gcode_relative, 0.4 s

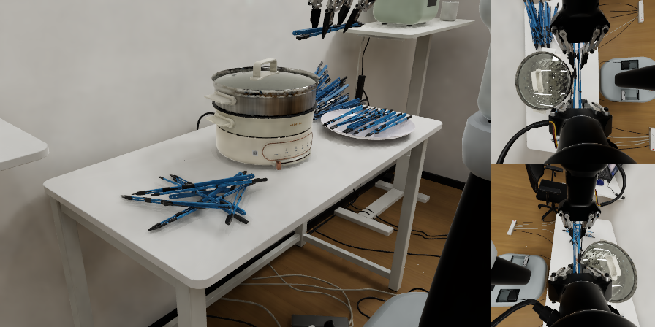R 419 -21 360, 16 50 -85, 98 -1 18, 19. L 422 73 358, 17 -9 -98, -98 0 -17, 23. Camera -132 948 483, 61 -69 -40, -75 -66 0

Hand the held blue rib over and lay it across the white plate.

T1 G91 G1 X-0.9 Y-16.3 Z-28.6 A0.2 B0.4 C-0.2 S0.0
T2 G91 G1 X1.0 Y21.3 Z-9.9 A-0.1 B0.2 C-1.6 S42.6
